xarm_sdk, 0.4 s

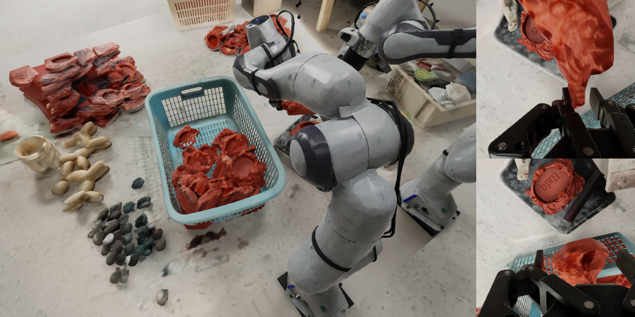R 441 -89 374, 15 27 -95, -87 49 0, 88. L 529 69 312, -16 -27 -95, -69 72 -9, 29. Camera -19 605 1035, 48 -30 -82, -53 -85 0
right.set_servo_cartesian([441.2, -89.3, 374.5, 179.7, 17.7, -119.5])
right.set_gripper_position(845)
left.set_servo_cartesian([528.9, 69.5, 312.4, -174.9, -17.6, -137.5])
left.set_gripper_position(277)

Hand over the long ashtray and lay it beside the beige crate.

right.set_servo_cartesian([441.8, -50.6, 380.1, 181.6, 23.6, -116.0])
right.set_gripper_position(850)
left.set_servo_cartesian([505.2, 22.0, 323.5, -173.5, -18.3, -140.0])
left.set_gripper_position(2)
